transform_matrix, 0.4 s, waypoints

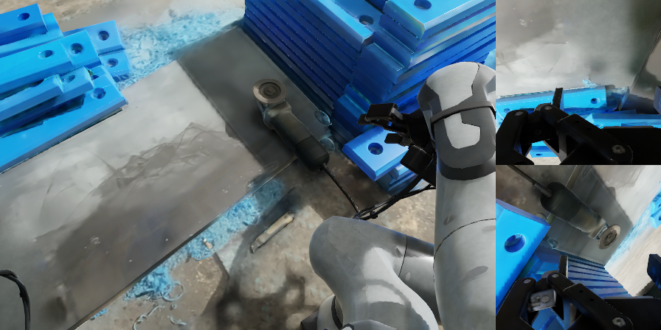R 251 -466 261, 71 15 -69, 48 61 62, 80. L 343 316 365, 46 -1 -89, 3 100 1, 88. Camera -86 37 937, 48 -29 -83, -52 -86 0
right matrix: -0.516 0.482 0.708 0.251 0.775 0.615 0.146 -0.466 -0.365 0.624 -0.691 0.261; gripper: 0.080
left matrix: -0.886 0.029 0.463 0.343 0.030 1.000 -0.006 0.316 -0.463 0.009 -0.886 0.365; gripper: 0.088

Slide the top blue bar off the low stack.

right matrix: -0.202 0.519 0.831 0.181 0.973 0.206 0.108 -0.527 -0.115 0.829 -0.546 0.200; gripper: 0.074
